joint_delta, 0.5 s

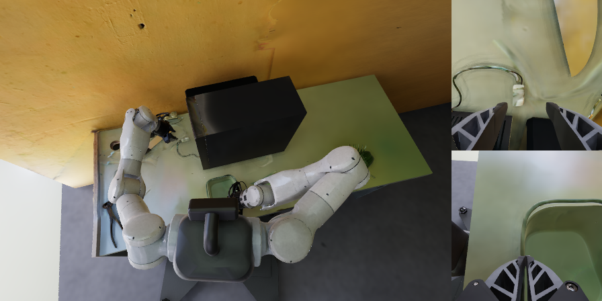R joints -167 42 119 -140 50 18 -9, 174 -28 65, 3 58 -82, 99 11 12, 2. L joints 42 -58 -60 -58 -158 -25 84, 534 228 69, 15 -39 -91, 93 36 0, 45. Camera -47 -40 1197, 39 1 -92, -2 -100 -2

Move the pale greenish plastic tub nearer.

R493560489513529472454526 L500500500500500500500499
